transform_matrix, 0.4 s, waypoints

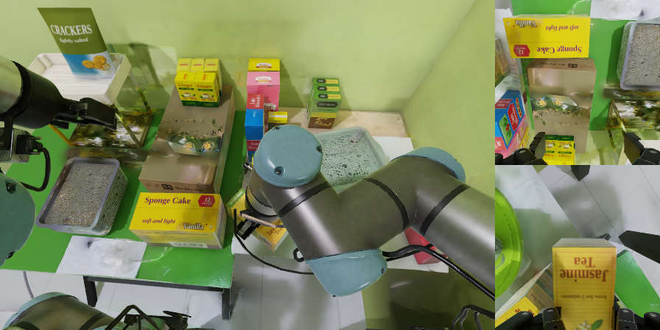R 274 50 224, 11 14 -98, -79 61 0, 48. L 375 360 419, 45 0 -89, 0 100 0, 87. Camera 73 37 771, 53 6 -85, 5 -100 -4
right matrix: -0.601 -0.793 0.105 0.274 -0.780 0.610 0.138 0.050 -0.174 0.001 -0.985 0.224; gripper: 0.048
left matrix: -0.894 0.000 0.448 0.375 0.001 1.000 0.002 0.360 -0.448 0.002 -0.894 0.419; gripper: 0.087

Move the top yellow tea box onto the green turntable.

right matrix: -0.491 -0.867 0.086 0.266 -0.853 0.499 0.151 0.038 -0.174 0.001 -0.985 0.190
